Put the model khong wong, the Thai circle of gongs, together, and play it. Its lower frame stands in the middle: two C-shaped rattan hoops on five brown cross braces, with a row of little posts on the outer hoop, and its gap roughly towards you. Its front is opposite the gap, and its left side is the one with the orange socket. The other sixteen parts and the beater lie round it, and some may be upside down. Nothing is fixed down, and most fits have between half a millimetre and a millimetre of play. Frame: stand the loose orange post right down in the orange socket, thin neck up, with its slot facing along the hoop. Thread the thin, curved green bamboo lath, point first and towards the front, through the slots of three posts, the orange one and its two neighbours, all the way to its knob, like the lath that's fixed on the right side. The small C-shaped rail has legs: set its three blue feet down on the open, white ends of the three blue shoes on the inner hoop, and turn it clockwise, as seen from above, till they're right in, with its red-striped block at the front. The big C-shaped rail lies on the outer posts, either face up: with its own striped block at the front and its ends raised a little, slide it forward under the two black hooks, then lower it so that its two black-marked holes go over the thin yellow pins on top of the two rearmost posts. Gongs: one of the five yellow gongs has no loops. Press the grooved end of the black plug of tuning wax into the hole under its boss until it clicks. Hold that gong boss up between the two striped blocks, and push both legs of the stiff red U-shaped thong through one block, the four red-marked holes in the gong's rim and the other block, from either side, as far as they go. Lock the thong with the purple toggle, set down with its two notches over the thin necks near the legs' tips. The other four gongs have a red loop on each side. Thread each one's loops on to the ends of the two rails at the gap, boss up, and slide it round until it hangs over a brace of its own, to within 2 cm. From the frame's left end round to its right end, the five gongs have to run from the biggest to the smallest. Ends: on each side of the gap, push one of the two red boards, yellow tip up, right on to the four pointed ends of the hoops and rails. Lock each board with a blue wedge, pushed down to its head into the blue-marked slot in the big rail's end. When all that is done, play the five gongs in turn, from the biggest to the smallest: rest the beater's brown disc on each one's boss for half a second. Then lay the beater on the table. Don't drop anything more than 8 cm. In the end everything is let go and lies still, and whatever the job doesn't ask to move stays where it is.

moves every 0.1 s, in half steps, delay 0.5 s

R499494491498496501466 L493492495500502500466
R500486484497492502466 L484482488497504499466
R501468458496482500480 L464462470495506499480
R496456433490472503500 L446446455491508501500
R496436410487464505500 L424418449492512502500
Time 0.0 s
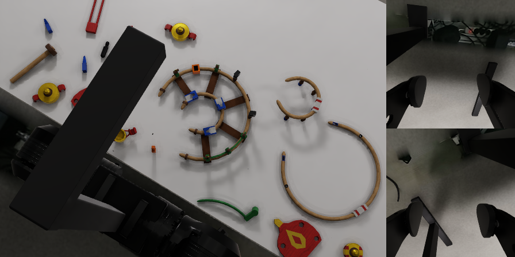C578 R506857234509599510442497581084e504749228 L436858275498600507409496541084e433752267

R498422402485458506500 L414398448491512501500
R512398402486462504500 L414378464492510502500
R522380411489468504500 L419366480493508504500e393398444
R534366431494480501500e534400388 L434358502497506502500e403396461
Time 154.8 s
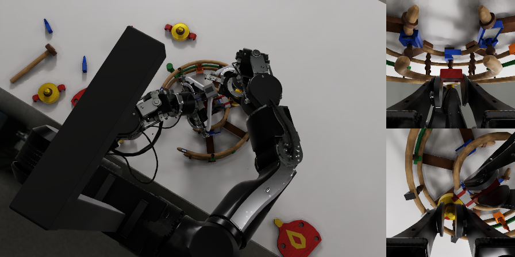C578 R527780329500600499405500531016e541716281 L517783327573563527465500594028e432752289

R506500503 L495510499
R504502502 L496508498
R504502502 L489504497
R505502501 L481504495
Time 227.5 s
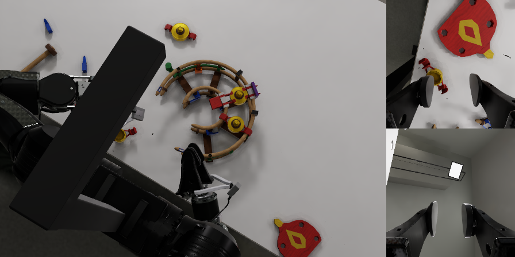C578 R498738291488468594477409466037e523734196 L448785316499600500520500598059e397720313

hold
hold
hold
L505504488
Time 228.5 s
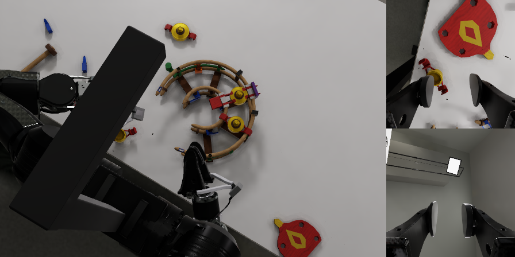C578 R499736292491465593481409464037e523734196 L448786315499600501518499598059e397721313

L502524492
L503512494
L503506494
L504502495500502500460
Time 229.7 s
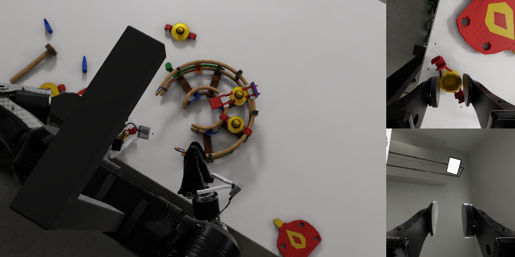C578 R500736292491465593481409464037e523734196 L450795307499600501520500598036e400727309

hold
R500492512 L501486502
R499484522 L500472504502500499490
R495484526 L499448514
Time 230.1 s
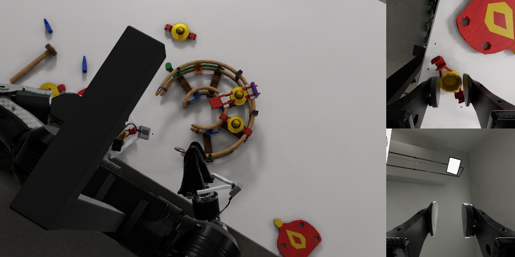C578 R500736292491465593481409464037e523734196 L451795307499600501520500598036e400727310

R494490525e515512526 L499428519506498499490
R495496515e519506521 L513404530509498492490
R497498506 L525388534513500486490
L544388548520500475490e498446545
L557394557523500468490e503446545
L566406566524502463490
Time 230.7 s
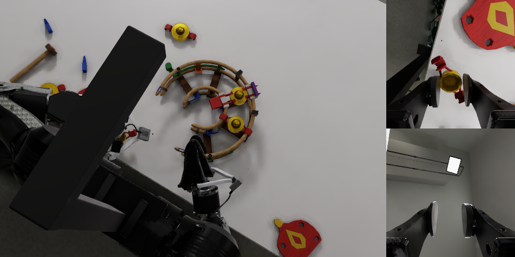C578 R499734296492466594481408465037e524735199 L451787305499600498520502598036e399725311

R499504498e520496507 L575414570526502457490
Re524496509 L576426567527504454490
L578432563527508454490
L575442558527510454490
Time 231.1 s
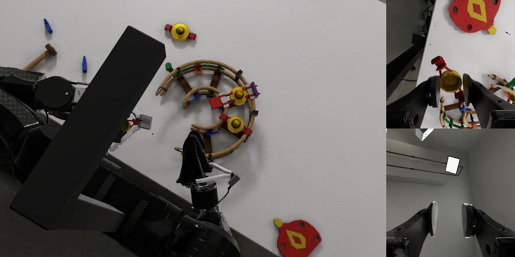C578 R499733297492464593482409463037e526736201 L459767310514599504520493598036e399719317

L574446556527512452490
L570452545527516452490
Re519496509 L568458537527520452490
Re520496511 L562462524527528452490
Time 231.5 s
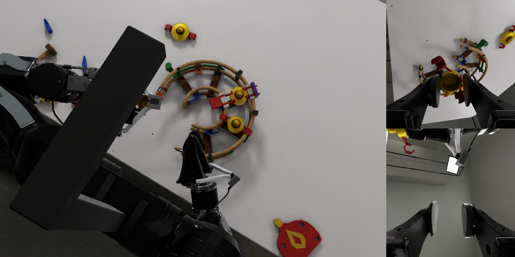C578 R499733297492465593482409464037e528736201 L476753320545588516519473594036e400715320

L558464517527532452490
L547470501530536452490
L541470490531540454490
L524476474532546460490
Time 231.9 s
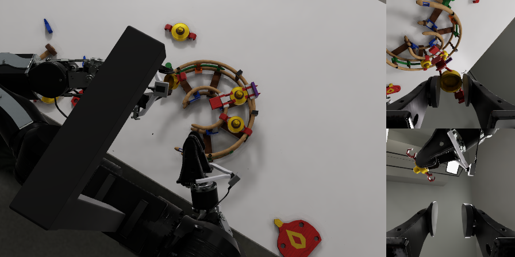C578 R499733297492465593482408464037e529736202 L492742329576561522517449584036e400716320

L513476467533550462490
Re518496511 L495482456533554469490
Re520496511 L487484454533554474490
L477486460528548481490
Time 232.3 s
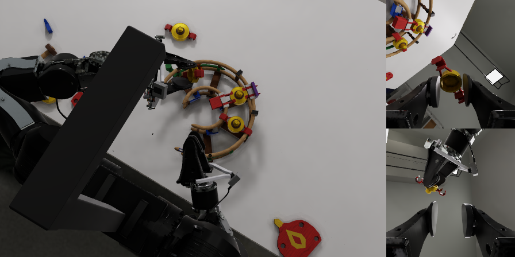C578 R499733297491465593481409464037e530735203 L503735328596528505517427566036e401719318

L473488465525542488490
L472490477523534491490
L475490485519526493490
L483492494514516496490
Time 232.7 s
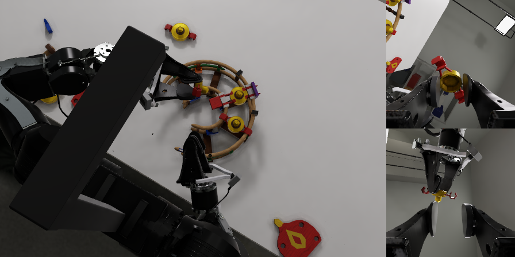C578 R499733297491465593482409464037e532735204 L502732317595507469520411540036e403721319

Re515498510 L488496500508510498490
Re515498510 L493496504506504499490
L499496505
L500496507
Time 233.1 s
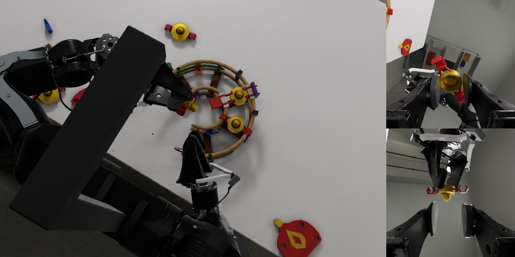C578 R499733297491465593482409464037e533735204 L497731309583506445522405522036e404719321

L500498507
L499496505
L499496505
L499498505
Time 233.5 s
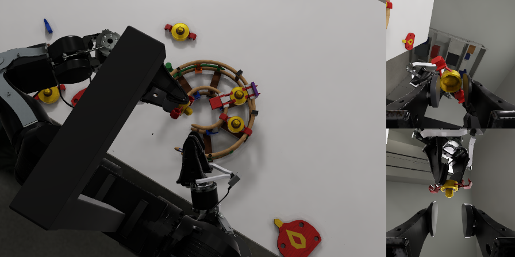C578 R499733297491465593482409464037e534735205 L496730309580507441523405519036e405718322

hold
hold
hold
R499496510
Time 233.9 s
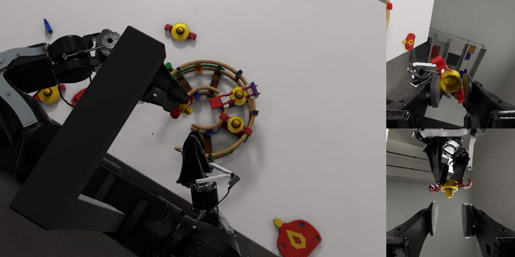C578 R499733297491465593482409464037e535735205 L496730309581508441523404518036e404718322

R497494518502502499500
R495484535
R492478549504502502500
R494472550506502503500
R497474546506500503500
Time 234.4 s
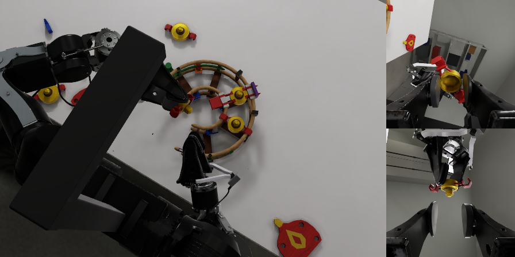C578 R499733297491465593481409464037e535735206 L495730309581508442522404518036e404718322

R499480533
R497486523
R497492511
R499496505
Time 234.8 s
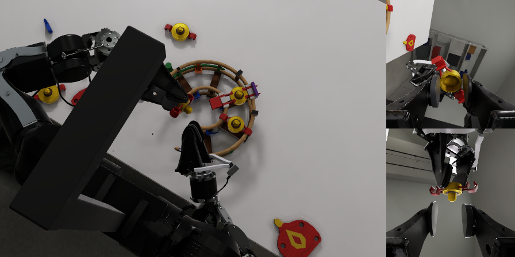C578 R498731305492465593479409464037e534738211 L495730309581508442522404518036e404718322

R499498503499500503463
R499498503499500503463
R498498501499500503478
R498498501501500502486
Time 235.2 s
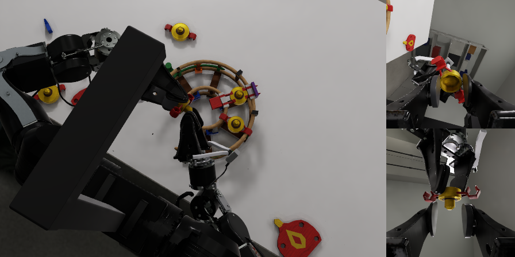C578 R498729309492463593480410462037e533740215 L495730309581508442522404518036e404718322

R498498501501500502486
R498498501500500500486
hold
hold
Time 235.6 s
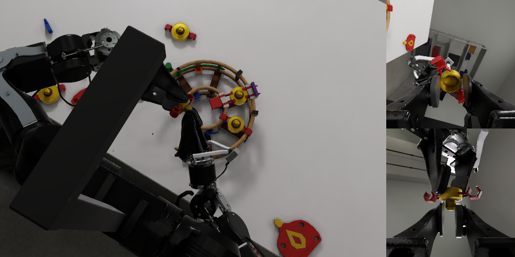C578 R498729309492464593479409463015e533740215 L495730309581508441522404518036e404718322

hold
hold
L500500500500500500523
L500500500500500500523
L500500500500500500519
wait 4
L491498508
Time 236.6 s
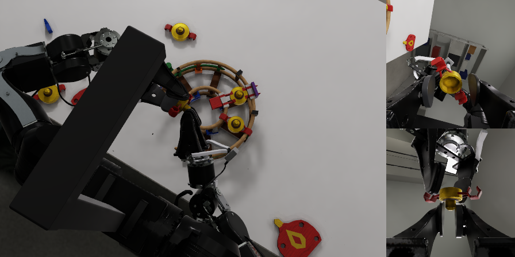C578 R497729310492464593480409463015e533740216 L495730310581508442522404518057e404718322

L481496516
L463496531
L448496542
R493502500500496496490 L449498544492484507500
R484504500501492490490 L454498541481472511500
R463504501502484480490 L456506535469458518500
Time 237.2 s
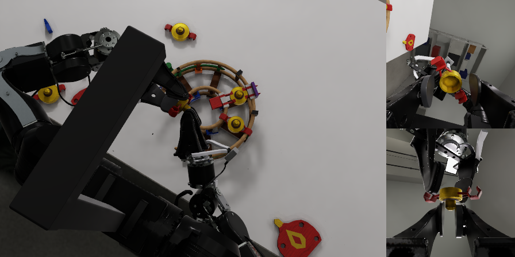C578 R497729310492464593480409463015e533740216 L494730310580507441522404518057e403716322

R448504502504478472490 L458510531459448521500
R430508499505470460490 L455512526456446523500
R421508500506464450490 L455512526454446524500
R424512496504462444490 L455514526454446524500
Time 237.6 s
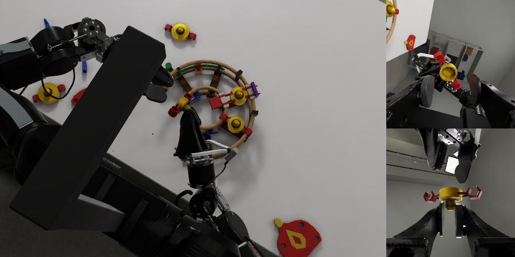C578 R496728310490463593479410462015e533740216 L485728318585506448522406526057e396711319

R430510492506464443490e527492542 L454518524454448524500
R441516490506464439490e530488543 L455520522454448524500
R448520491504466435490 L458518522455448526500
R469524495505470432490 L458518522454448524500
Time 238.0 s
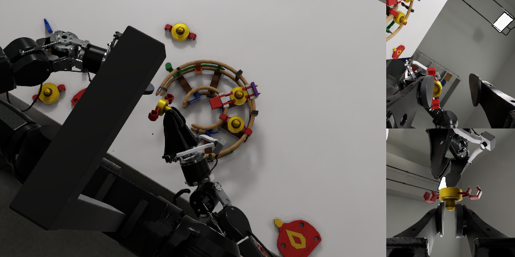C578 R482731309462468587465418455015e536740221 L479728326598506483515422561057e387701313

R484528496505470430490 L459516524456448523500
R505540501504474428490 L459516524458448522500
R518544508505478430490e521480555 L462512527458448520500
R536556514505484432490e512486540 L464516526458448520500
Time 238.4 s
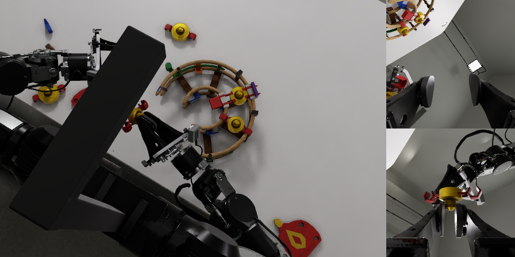C578 R469736307432492572447438443015e542737229 L471731333596522518496448585057e382688308

R543564519503490438490 L468514528460448519500
R550578522502494448490 L469518527462448518500
R549592520501494453490 L473522530462450515500
R540600514498498464490e477522493 L481528523467458510500
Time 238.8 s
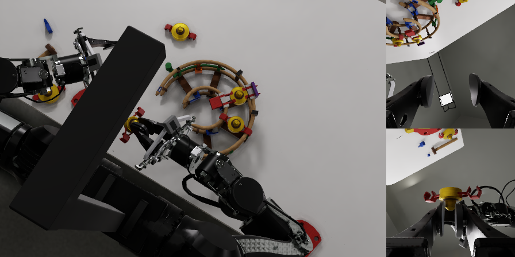C578 R469747304424530557436469430015e548733240 L463736339578546542465475591057e381680306

R527598510499500478490e466534481 L487532521473464509500
R514584501498502492490 L491538517481474507500
R513572490495502496490 L500540512487482501500
R518540492 L499534505491490501500
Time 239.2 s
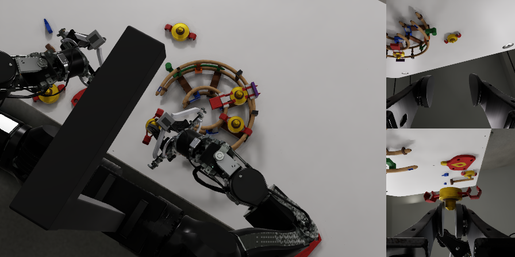C578 R478762308437556554433496426015e549732244 L454741345549571550434493575057e381682307

R521514492e496506477 L500528500494496501500
R513502495e493506481 L498516497e501520497
R511504498 L500510496e500514496
R503504498 L500508496
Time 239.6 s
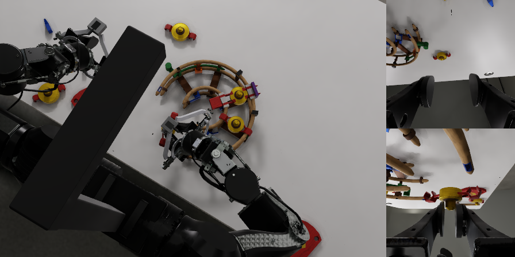C578 R484778309444563553434504425015e546735242 L451748348535581548420498561057e382690309

L499508494
L499504498
hold
hold
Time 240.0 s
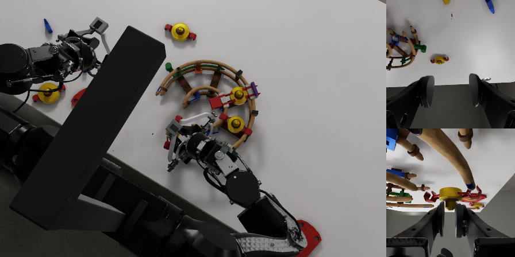C578 R485779308443564552434503425015e545736240 L451750349534581548419499559057e383693310

hold
hold
hold
R508502498
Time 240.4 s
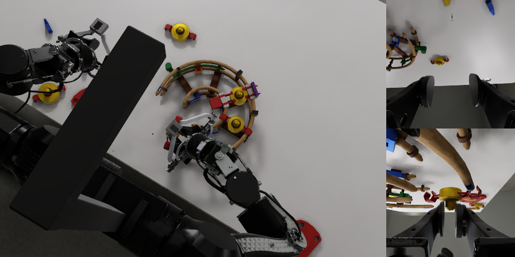C578 R486780308444564552434503425015e545736239 L451751348533582546419499559057e383694309

R517504497500502500490
R526508494
R531508489
R531508489
R526506489
R521508492
R515510494
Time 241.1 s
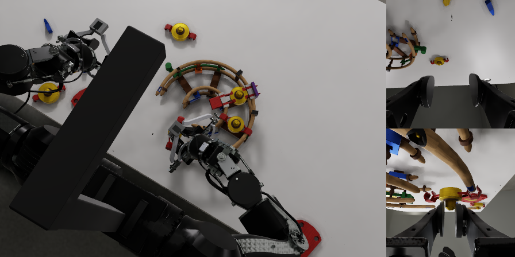C578 R488780307443563553434503425015e546735238 L451752348533582546419499559057e383694309

R511510496
R509510495
R509510495
R509510495
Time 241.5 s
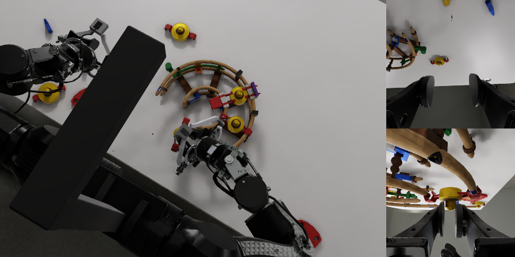C578 R491779306442561554434503425015e548733236 L451752348533582546419499559057e383694309

R509508495
R507508496
R507508496
R506506499
R506506499
R506506499
R504504500
R504504500
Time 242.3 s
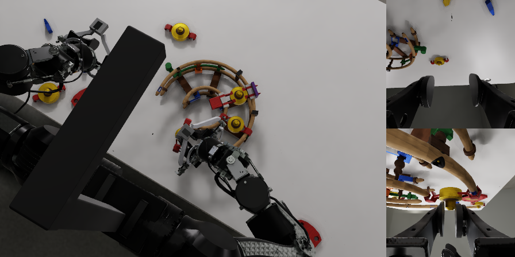C578 R492779306443562554434503425015e549733235 L451752348533582546419499559058e383694309

R504504500
R504504500
R504504500
R504504500
R504504500
R504504500
R504502500
R504502500
R506500499
R509498495498500497490
R520498491
R527496491
R527498491
R521498492
R510498497
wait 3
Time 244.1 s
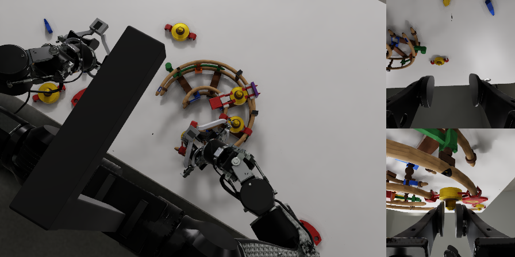C578 R496779304444564553433503426016e550731234 L451752348533582546419499559058e383694309

R498498501500500500514
R498498501500500500511
R496496500501498502507
R488492503503498505500
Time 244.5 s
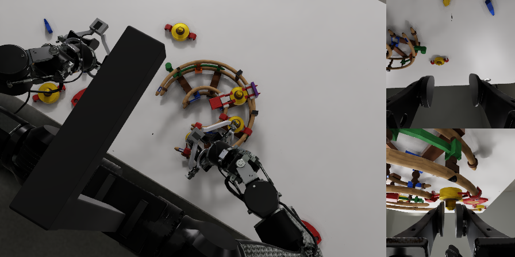C578 R498779304444564553433504426016e551730233 L451752348533582546419499559058e383694309

R488492503
R488492503
R489494502500506504500
R488496500499512503500
R493498500494528501500
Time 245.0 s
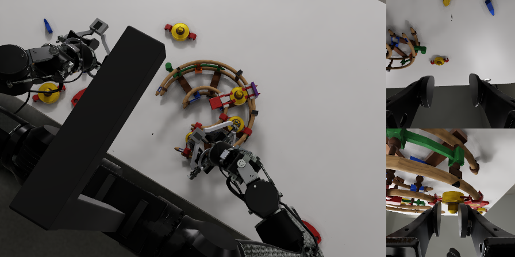C578 R500780303446565553433504426026e552730233 L451752348533582546419499559058e383694309

R493498500492540502500
R489500497492548502500
R489500497489552502500
R491502496489554502500
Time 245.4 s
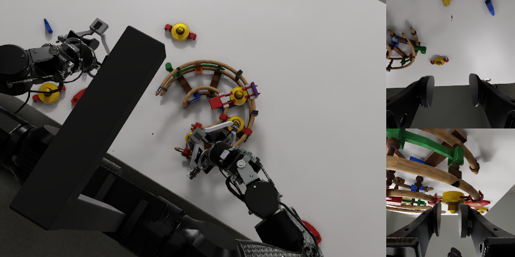C578 R500780304449566555430504429026e551731232 L451752348533582546419499559058e383694309

R491502496490554503500
R491502496490554503500
R492502498489554502500
R492504498489552502500
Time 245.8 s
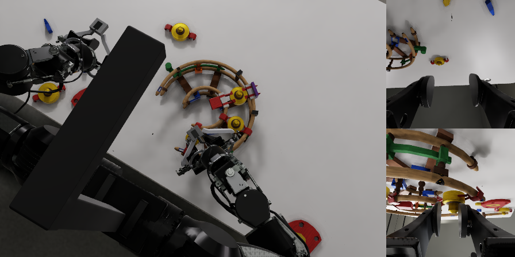C578 R500780304470570565410502456026e546735229 L451752348533582546419499559058e383694309

R494504497490548503500e414536495
R512502493493534504493e433522477
R531504486497526506493
R549502488499518503500
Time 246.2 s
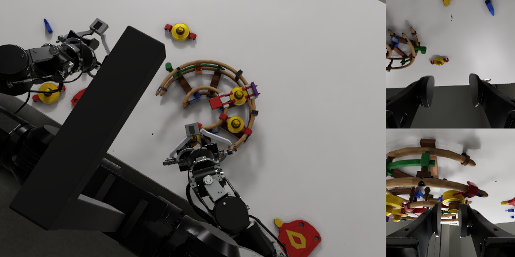C578 R500781304497574567400502493026e535741227 L451752348533582546419499559058e383694309

R559502491500516500500e492496470
R550502494501512497500e483500475
R535502496499512498500
R512502497498506501500
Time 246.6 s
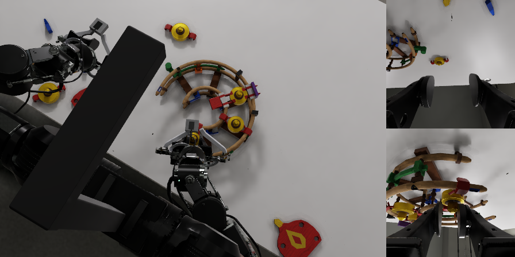C578 R502781303511577563401500516020e525746226 L451752348533582546419499559058e383694309

R508502498
R506502499
R506502499
R504502500
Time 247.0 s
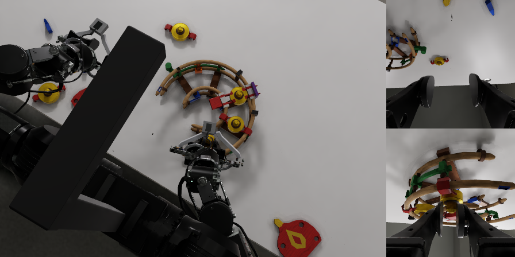C578 R510781302516577562403501523019e524746222 L451752348533582546419499559058e383694309

R506502499
R503502498
hold
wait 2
R496488500 L510498508502502499480
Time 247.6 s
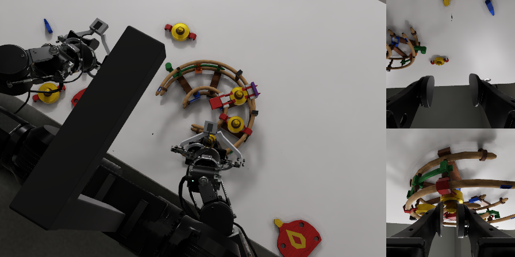C578 R511781302516577562403501524019e523746222 L451752348533582546419499559058e383694309

R488476500502498499500 L518496519503506498480
R489454493 L541500539507512492489
R493434488505496501500e487502494 L556502556509516488500
R509416488505498501500e495502499 L576510574510522485500
R523410489506504503500 L589518585510526485500
